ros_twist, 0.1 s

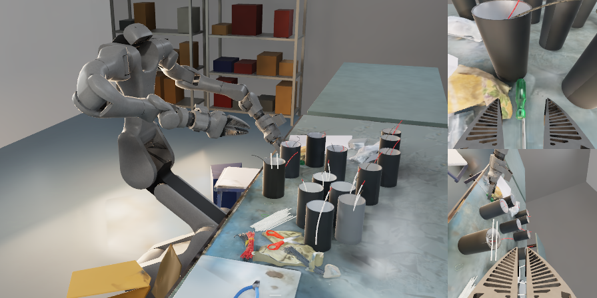R 428 33 316, 65 70 -29, 41 1 91, 13. L 502 530 34, 66 -7 -75, -11 -99 0, 86. Camera 952 -1670 884, -32 88 -34, 94 34 0

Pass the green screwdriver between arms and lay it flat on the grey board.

right_twist: {linear: {x: 0.000, y: 0.000, z: 0.000}, angular: {x: 0.00, y: 0.00, z: 0.00}}
right_gripper: {position: 0.014}
left_twist: {linear: {x: 0.010, y: 0.002, z: -0.024}, angular: {x: 0.00, y: 0.00, z: 0.00}}
left_gripper: {position: 0.073}
